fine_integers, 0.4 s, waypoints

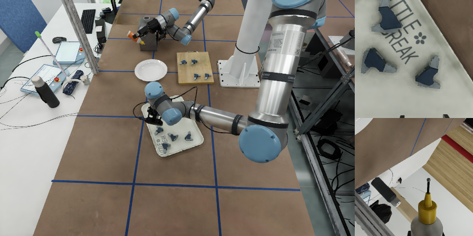R 675 -16 268, 77 61 -16, -33 61 72, 37. L 486 451 75, -5 -23 -97, 97 -23 0, 54. Camera 393 1134 1015, 1 -59 -81, -100 -2 0
67533,-1603,26844,1355,18574,10729,3656,48618,45109,7532,23349,18481,-2825,5364

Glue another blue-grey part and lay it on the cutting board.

67532,-1599,26853,1357,18574,10729,39,50002,48162,7346,22936,19017,-2872,5343
